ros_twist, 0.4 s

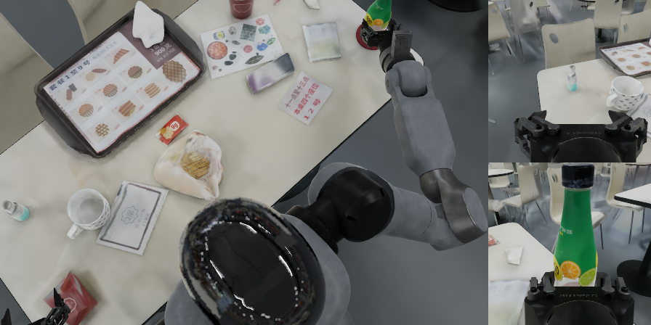R 346 -759 70, 71 -51 -50, -58 -81 0, 62. L 306 341 182, 80 -21 -57, -27 -96 -2, 102. Camera -51 49 1416, 23 -19 -95, -65 -76 0

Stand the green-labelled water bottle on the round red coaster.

right_twist: {linear: {x: 0.000, y: 0.000, z: 0.001}, angular: {x: 0.00, y: 0.00, z: 0.00}}
right_gripper: {position: 0.022}
left_twist: {linear: {x: 0.000, y: 0.000, z: 0.000}, angular: {x: 0.00, y: 0.00, z: 0.00}}
left_gripper: {position: 0.102}
